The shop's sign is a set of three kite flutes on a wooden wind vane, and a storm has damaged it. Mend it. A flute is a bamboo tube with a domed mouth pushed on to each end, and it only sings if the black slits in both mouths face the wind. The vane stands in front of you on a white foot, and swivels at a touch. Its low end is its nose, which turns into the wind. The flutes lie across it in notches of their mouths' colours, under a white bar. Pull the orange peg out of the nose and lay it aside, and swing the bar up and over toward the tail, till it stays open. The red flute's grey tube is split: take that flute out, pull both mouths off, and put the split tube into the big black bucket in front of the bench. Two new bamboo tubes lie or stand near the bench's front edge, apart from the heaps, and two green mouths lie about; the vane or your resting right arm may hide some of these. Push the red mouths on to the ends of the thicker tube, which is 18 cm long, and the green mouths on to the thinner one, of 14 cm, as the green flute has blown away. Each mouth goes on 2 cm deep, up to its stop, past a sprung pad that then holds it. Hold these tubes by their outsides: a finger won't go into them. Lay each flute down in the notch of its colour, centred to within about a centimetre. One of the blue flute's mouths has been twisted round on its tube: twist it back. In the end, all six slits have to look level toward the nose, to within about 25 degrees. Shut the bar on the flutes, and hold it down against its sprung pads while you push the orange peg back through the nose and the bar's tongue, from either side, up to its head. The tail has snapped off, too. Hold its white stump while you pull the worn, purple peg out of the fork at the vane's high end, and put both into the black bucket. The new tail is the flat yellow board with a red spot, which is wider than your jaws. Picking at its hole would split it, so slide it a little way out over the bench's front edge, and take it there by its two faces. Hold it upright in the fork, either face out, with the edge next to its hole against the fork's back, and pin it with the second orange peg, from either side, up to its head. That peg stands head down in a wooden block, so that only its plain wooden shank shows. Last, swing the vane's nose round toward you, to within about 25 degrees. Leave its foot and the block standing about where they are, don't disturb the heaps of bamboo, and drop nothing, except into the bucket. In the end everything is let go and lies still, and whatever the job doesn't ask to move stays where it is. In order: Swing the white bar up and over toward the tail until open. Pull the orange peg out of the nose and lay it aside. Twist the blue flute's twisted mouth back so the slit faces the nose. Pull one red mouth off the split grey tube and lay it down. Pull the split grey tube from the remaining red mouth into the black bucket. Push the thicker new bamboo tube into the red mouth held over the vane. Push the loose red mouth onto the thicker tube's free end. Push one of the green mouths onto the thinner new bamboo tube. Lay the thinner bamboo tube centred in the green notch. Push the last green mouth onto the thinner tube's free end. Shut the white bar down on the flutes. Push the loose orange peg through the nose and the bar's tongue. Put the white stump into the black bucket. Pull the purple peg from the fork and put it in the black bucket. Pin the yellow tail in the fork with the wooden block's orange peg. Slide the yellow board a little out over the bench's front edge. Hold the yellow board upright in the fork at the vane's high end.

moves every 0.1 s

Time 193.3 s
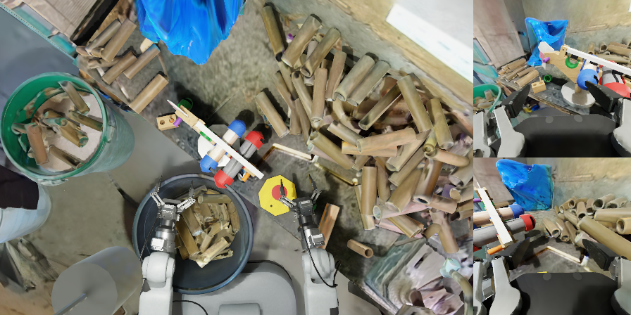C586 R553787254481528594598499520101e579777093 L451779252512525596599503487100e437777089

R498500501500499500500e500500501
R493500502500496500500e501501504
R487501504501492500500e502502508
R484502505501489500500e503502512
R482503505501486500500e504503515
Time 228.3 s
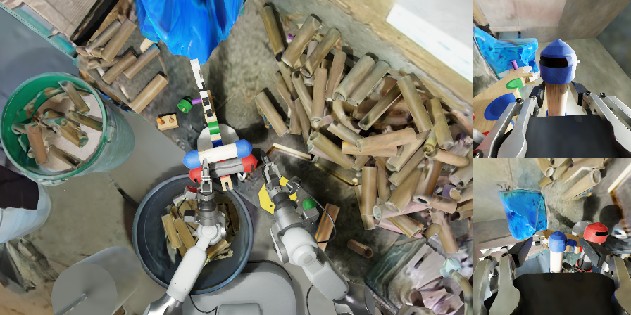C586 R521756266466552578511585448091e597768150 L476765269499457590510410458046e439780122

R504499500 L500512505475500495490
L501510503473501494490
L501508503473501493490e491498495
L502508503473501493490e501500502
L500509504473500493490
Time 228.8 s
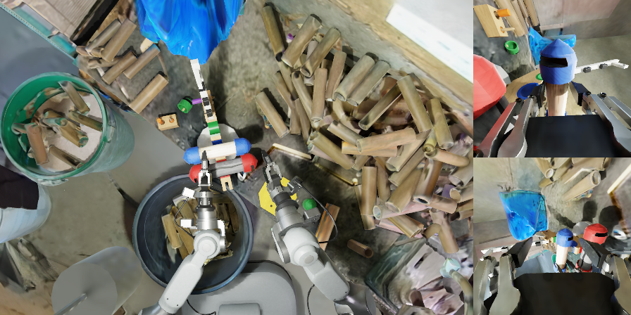C586 R522756266466552578511585448092e597767150 L475774272497503600501400503046e434779119

L501507506473500494490
L500505507474500494490e506496536
L501505508474500494490e513495540
L502509507473500493490
L502508508478500494490
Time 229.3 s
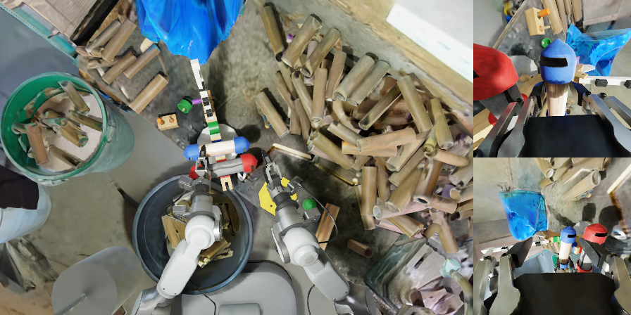C586 R522756266466552578511585448092e597767150 L474781275500555584489417554045e436776138

L501510507482500495490
L503517503489501497490
L503518502495501499490
L504522497497501499490
L504524496
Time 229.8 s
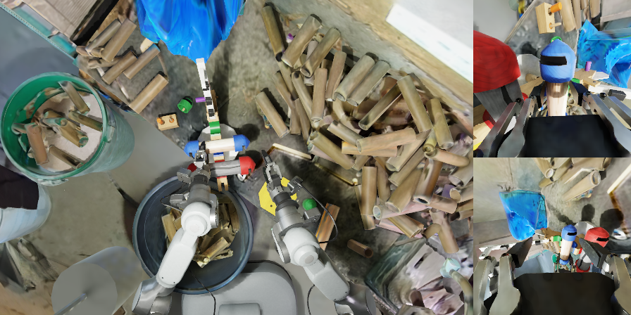C586 R522756266466552578511585448092e597767150 L474787277502564577487424564046e438774146

L503521496
L504515496
L504509497498500500514
L504507497498500500514
L504505497499501499512
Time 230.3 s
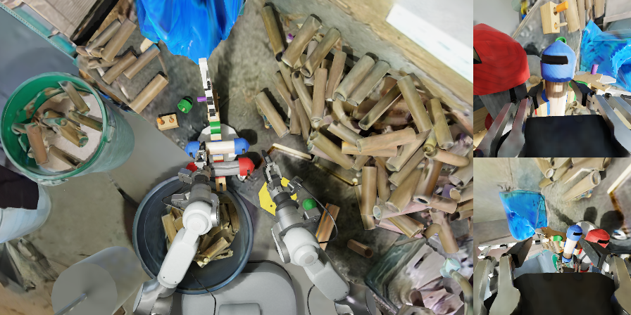C586 R522756266466552578511585448092e597767150 L474791277501565576487425564056e438774144

L504504496
L504505495
L502504497
L501502498
L500498494
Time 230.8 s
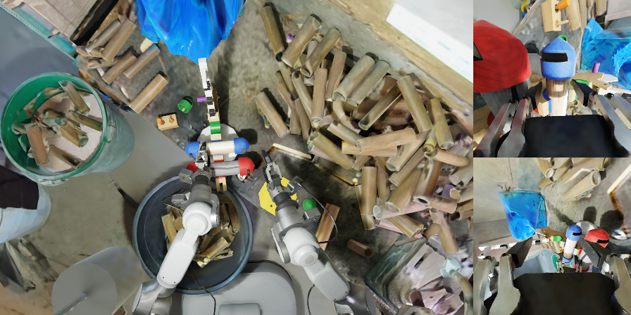C586 R522756266466552578511585448092e597767150 L475792276502565576486425565058e438774144

L500493491
L500487481
L500482473
L501486462505501500506
L502491454508501501506
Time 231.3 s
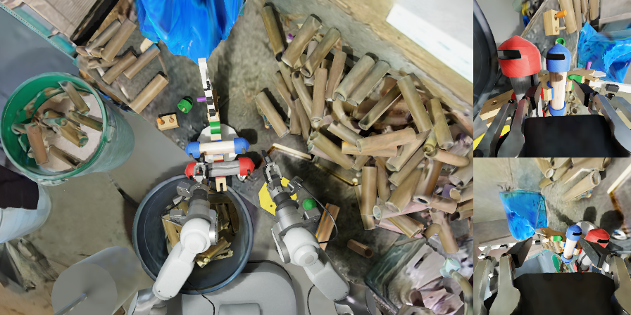C586 R522756266466552578511585448092e597767150 L474785264502562578487423562061e434776135

L504510448509502501513e501515427
L507517452511503500510e507511416
Re504497501 L505524462506502499508
Re505497501 L502520475504501500500
L500509490
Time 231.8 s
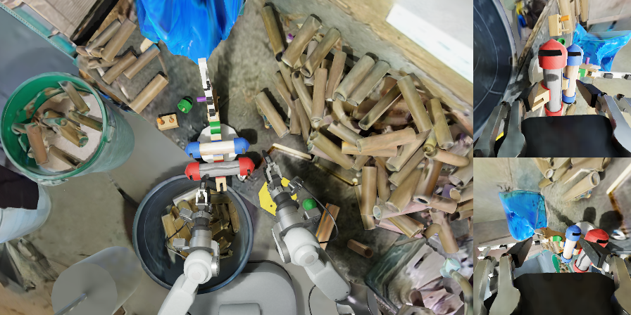C586 R522756266466552578511585448092e598767150 L476791247503550586489414550073e434779107

L501506494e504500490
Le505501497
hold
hold
R500503500e499501497
